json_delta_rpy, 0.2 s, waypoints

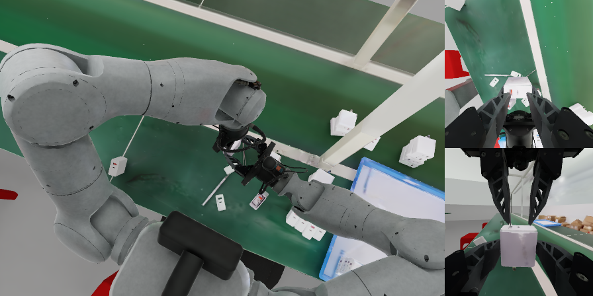R 325 63 195, 17 99 1, 99 -17 -1, 55. L 326 66 244, 0 -2 -100, 98 -19 0, 28. Camera 79 -28 1014, 26 14 -95, 46 -89 0

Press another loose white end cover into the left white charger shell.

{"right": {"position": {"x": -0.3, "y": 0.2, "z": 4.2}, "rotation": {"roll": 0.9, "pitch": -0.4, "yaw": 0.1}, "grip": 0.19}, "left": {"position": {"x": -1.0, "y": 0.1, "z": -9.0}, "rotation": {"roll": 0.1, "pitch": 0.2, "yaw": 0.0}}}
